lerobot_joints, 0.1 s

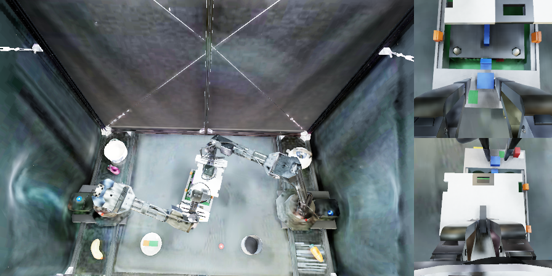R joints -30 29 -16 28 85 -112, 133 -17 120, -47 11 -88, 21 98 2, 10. L joints -15 20 8 33 69 -108, -7 46 74, 52 -8 -85, -21 -98 -3, 28. Camera -227 6 1251, 45 -1 -89, 2 -100 2
{"right_j1.pos": -29.8, "right_j2.pos": 28.7, "right_j3.pos": -15.5, "right_j4.pos": 28.1, "right_j5.pos": 85.0, "right_j6.pos": -111.7, "right_grip.pos": 16, "left_j1.pos": -15.2, "left_j2.pos": 20.5, "left_j3.pos": 8.2, "left_j4.pos": 33.0, "left_j5.pos": 68.6, "left_j6.pos": -107.9, "left_grip.pos": 45}

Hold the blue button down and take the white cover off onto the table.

{"right_j1.pos": -32.6, "right_j2.pos": 23.4, "right_j3.pos": -8.4, "right_j4.pos": 28.2, "right_j5.pos": 84.1, "right_j6.pos": -115.2, "right_grip.pos": 0, "left_j1.pos": -14.6, "left_j2.pos": 17.9, "left_j3.pos": 6.4, "left_j4.pos": 32.9, "left_j5.pos": 70.0, "left_j6.pos": -105.9, "left_grip.pos": 46}
